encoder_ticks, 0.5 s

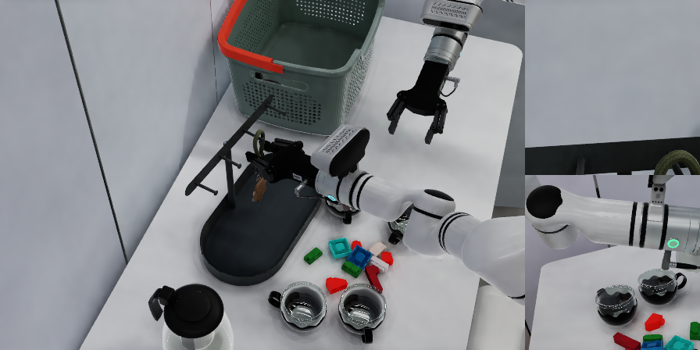R joints 26 117 -56 -49 -108 -98 80, 319 -71 160, 10 92 -38, 97 -17 -15, 58. L joints -37 -112 147 54 -109 36 49, 551 62 156, 92 -31 -24, -32 -95 0, 24. Camera 271 814 1060, 22 -60 -77, -94 -34 0
2345,3378,1409,1496,814,936,2963,58,1623,770,3725,2661,806,2456,2605,24

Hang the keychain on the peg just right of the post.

2345,3378,1409,1496,814,936,2963,58,1583,742,3729,2573,847,2447,2528,0
